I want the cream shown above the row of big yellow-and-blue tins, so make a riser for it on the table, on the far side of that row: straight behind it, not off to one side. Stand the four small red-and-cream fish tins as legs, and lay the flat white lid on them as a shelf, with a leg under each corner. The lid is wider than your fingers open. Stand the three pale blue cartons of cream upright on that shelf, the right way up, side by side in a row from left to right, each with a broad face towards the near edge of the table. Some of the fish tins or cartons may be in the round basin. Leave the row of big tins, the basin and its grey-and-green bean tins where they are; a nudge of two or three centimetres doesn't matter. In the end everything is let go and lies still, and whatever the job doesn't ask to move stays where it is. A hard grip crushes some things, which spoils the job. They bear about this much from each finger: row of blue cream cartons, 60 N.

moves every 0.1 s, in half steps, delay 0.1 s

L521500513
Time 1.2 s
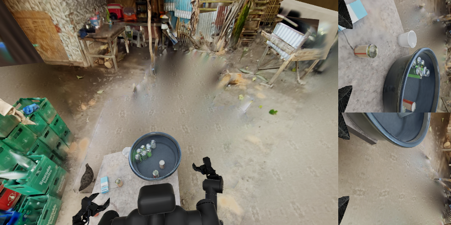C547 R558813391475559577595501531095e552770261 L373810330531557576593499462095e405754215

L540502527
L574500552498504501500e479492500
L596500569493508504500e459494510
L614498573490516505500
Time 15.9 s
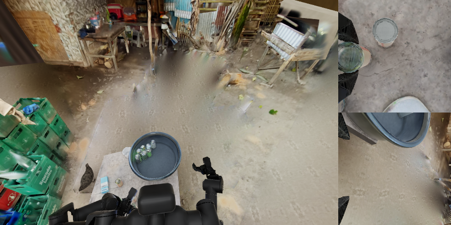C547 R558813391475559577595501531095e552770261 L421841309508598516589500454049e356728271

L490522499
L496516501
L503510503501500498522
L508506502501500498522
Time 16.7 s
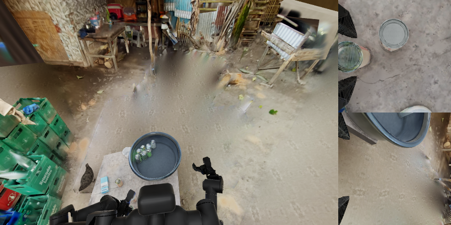C547 R558813391475559577595501531095e552770261 L417847308507599515589500454070e356729270

L506498502
L506500502
L506500502
hold
hold
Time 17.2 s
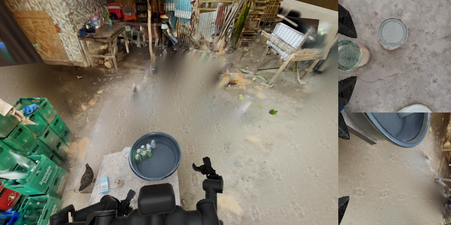C547 R558813391475559577595501531095e552770261 L418847308508599515589500454070e356729270

hold
L505478516
L510458530
L502434570509496499500
L491420589513492498500
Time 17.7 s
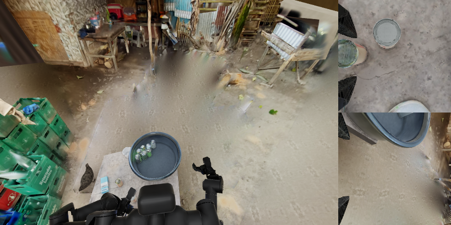C547 R558813391475559577595501531095e552770261 L420841311509598515589499455070e355727271

L463430606518488497500
L444446613520488496500
L417472608520486496500
L408488603520484496500
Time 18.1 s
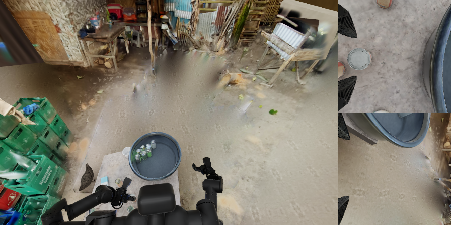C547 R558813391475559577595501531095e552770261 L415830328511596525592500461070e353720272

L394506587518484497500
L392514580518484497500
L387522568515484498500
L393524561515486498500
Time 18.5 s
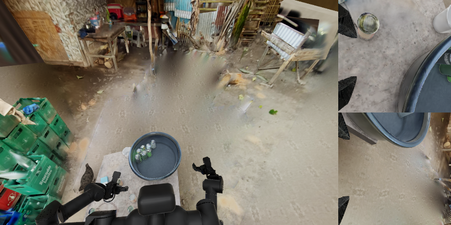C547 R558813391475559577595501531095e552770261 L394830350512590541596500472070e351715270

L416522543511488499500
L442518526507492498500
L476510511
L487506500e502510494
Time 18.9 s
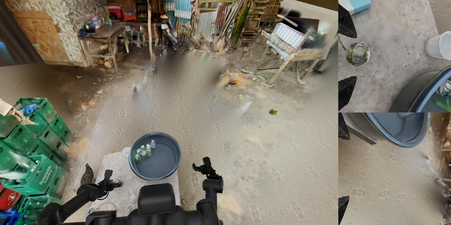C547 R558813391475559577595501531095e552770261 L380833359511586549598500478070e351716270

Le502508494
L497502497
L497502497
hold
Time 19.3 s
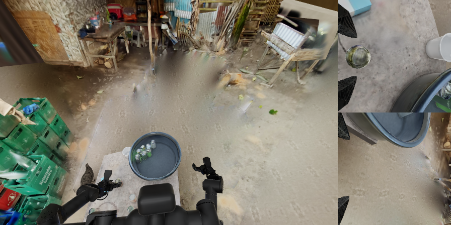C547 R558813391475559577595501531095e552770261 L379833359511586549598500478070e352717269

hold
hold
hold
L500520506
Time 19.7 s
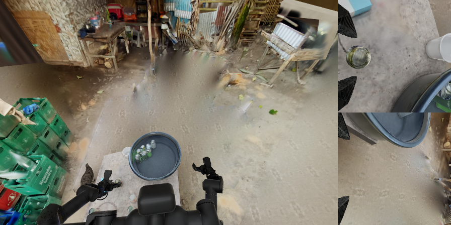C547 R558813391475559577595501531095e552770261 L379833359511586549598500478070e352718270

L502542513
L508554515
L506554514
L505542510
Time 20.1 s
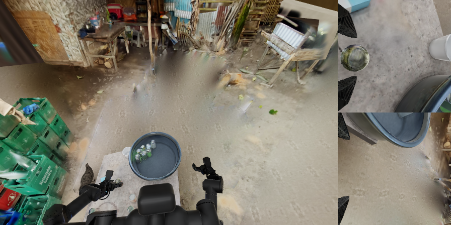C547 R558813391475559577595501531095e552770261 L379842361511586549598500478070e354724271

L504528507
L503512505500500500460
L501502504500500500460
L501500502500500500460
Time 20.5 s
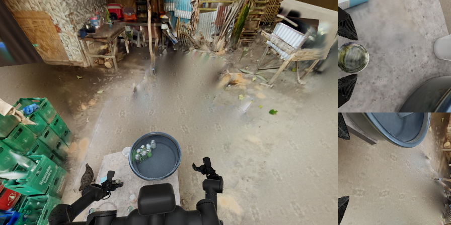C547 R558813391475559577595501531095e552770261 L380846362511587549598500478056e356729273

L502500501500500500460
L502500501500500500460
L502500501500500500460
hold
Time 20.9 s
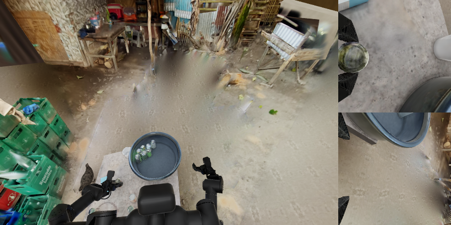C547 R558813391475559577595501531095e552770261 L380846362511587549598500478049e356728272

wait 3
L504492480500498500490
L508484461500494500490
L505480422500486500490
L505478397500478500490
L513488376496476501490
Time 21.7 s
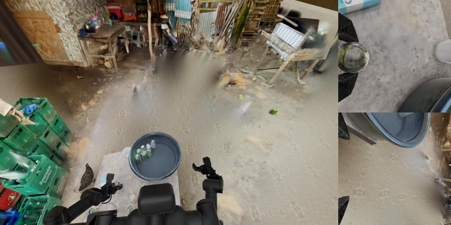C547 R558813391475559577595501531095e552770261 L381842353506586551599500487049e353723268

L522494375496476499490
L524512403498482499490
L517528426496488499490
L514526460498494499490
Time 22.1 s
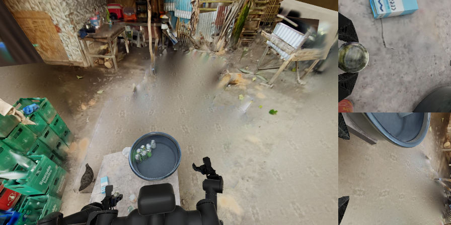C547 R558813391475559577595501531095e552770261 L384843333498587550600500503049e351716263

L508520480
L501512496502500501522
L496506501502500501522
L496502501500500500520
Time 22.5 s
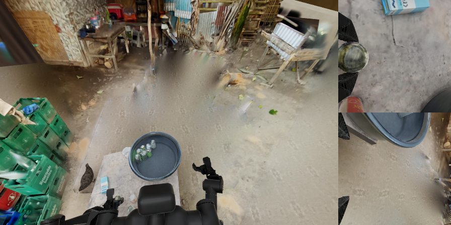C547 R558813391475559577595501531095e552770261 L386846329498587550600500504056e352719262

L498502499500500500509
hold
hold
hold
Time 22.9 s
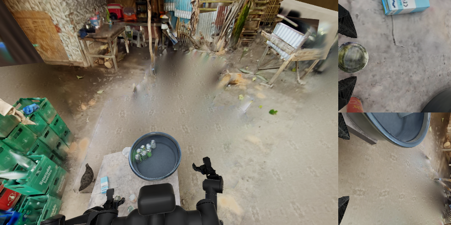C547 R558813391475559577595501531095e552770261 L386847329498587550600500505070e352719262

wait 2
L501492475
L505486449
L483476413502500501500
L463464396504500499500
L422466399504500501500
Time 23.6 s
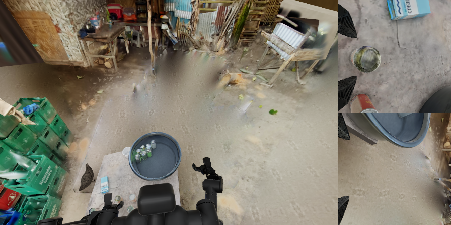C547 R558813391475559577595501531095e552770261 L384841319498584554600499505070e350713261

L399468419506502502500
L374470447507502504500
L369474462507500504500
L369484477509498505500
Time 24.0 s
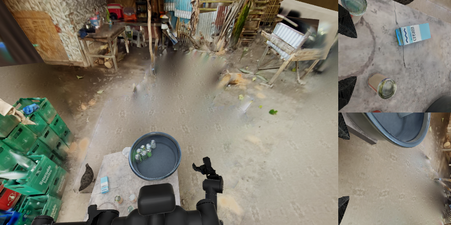C547 R558813391475559577595501531095e552770261 L364834307499581559600498504070e349702261

L374496482509500505500
L404504487505500504500
L434504490503500503500
L470502495
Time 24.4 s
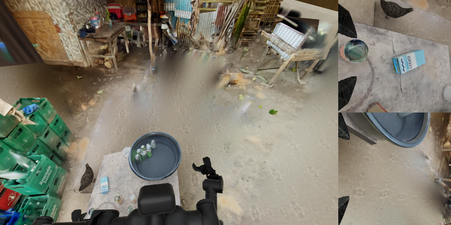C547 R558813391475559577595501531095e552770261 L342833304497577564600500504070e349703260

L489502495
hold
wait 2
L502522507
L504542514
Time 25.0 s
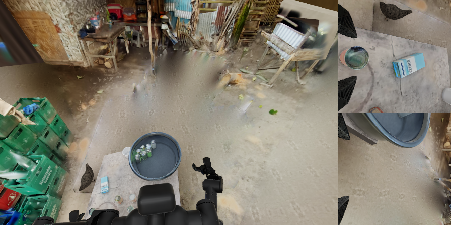C547 R558813391475559577595501531095e552770261 L340834303497577564600501504070e349705259

L505550525
L500552527
L499538525
L499524518
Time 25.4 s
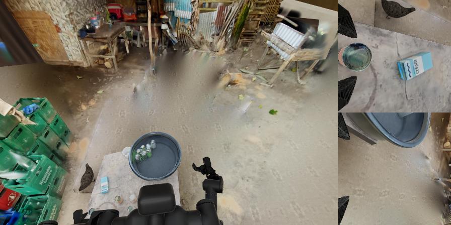C547 R558813391475559577595501531095e552770261 L341844306497577563600500504070e351713257

L496510511502500501460
L500504506500500500460
L501498504500500500460
L499498504500500500460
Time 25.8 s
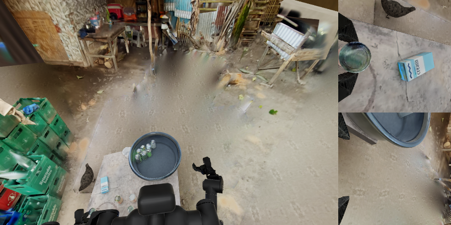C547 R558813391475559577595501531095e552770261 L340846308497577564600500505049e351716256

L499498504500500500460
L497498503500500500460
hold
hold
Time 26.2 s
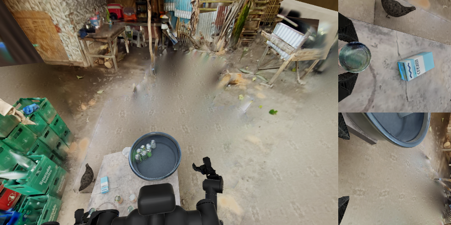C547 R558813391475559577595501531095e552770261 L340846308497577564600500505049e351715256

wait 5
L522492503
L545484503
L583478502
L604474501
L622476498
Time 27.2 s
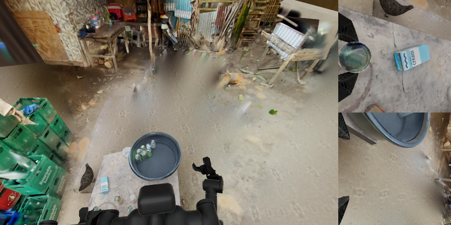C547 R558813391475559577595501531095e552770261 L351842310496577564600501505049e350712257

L623480494
L623496494
L620508497
L595522498
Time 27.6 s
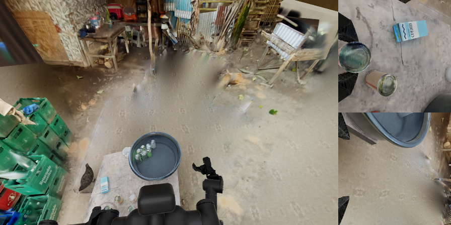C547 R558813391475559577595501531095e552770261 L374840309496577564600502504049e351713257

L567528500
L535528496
L522522496
L507514498502500501522
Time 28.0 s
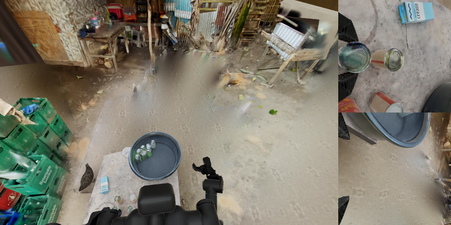C547 R558813391475559577595501531095e552770261 L386845308497577564600500505049e353721255

L506508500502500501522
L502504499500500500520
L505502497499500498509
L503502497
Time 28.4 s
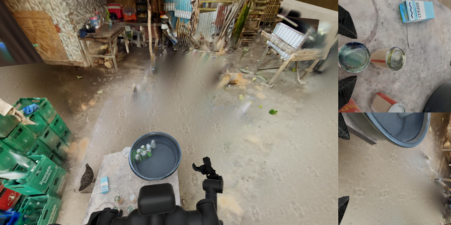C547 R558813391475559577595501531095e552770261 L386846308497577564600500505069e353723255

hold
hold
hold
L501490471
L499478443
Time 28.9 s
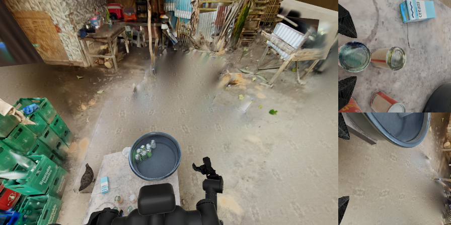C547 R558813391475559577595501531095e552770261 L386846308497576564600500505070e353722255

L526458414496518501500
L555438408495536503500
L588438437495544503500
L615448466493546502500
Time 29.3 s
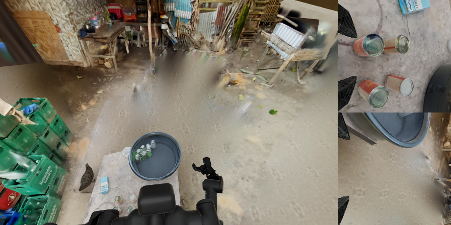C547 R558813391475559577595501531095e552770261 L395836294507577563599501487070e351715255

L633456503496544501500
L635462523498544499500
L639464538501546498495
L635468544500546500495
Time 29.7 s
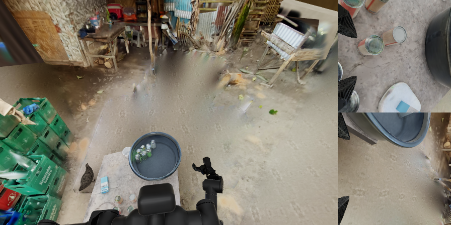C547 R558813391475559577595501531095e552770261 L418829292524580555591502458070e350710257

L639468551501546498494
L640468556501546498500
L638468563502546499500
L640466568502546499500e551628518
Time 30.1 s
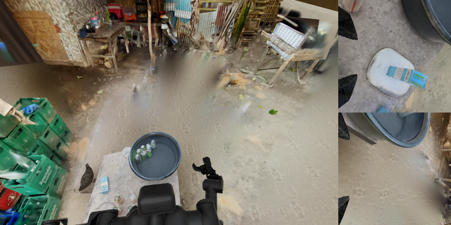C547 R558813391475559577595501531095e552770261 L448824299542582539568501426064e353722261

L636464569502544499500e571638534
L629462569501540496500
L598472555501532496500
L568482544502522499500
